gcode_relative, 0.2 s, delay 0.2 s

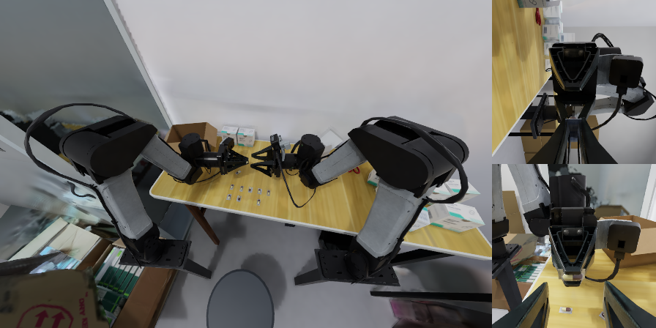R 280 -4 151, 1 100 -1, 100 -1 -1, 48. L 279 33 150, 0 -100 0, 2 0 100, 11. Camera -83 -11 553, 65 7 -76, 7 -100 -4

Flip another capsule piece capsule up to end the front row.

T1 G91 G1 X-2.1 Y13.3 Z-0.7 A0.0 B0.0 C0.0 S48.4
T2 G91 G1 X0.9 Y0.1 Z-1.3 A0.2 B0.4 C0.4 S3.9
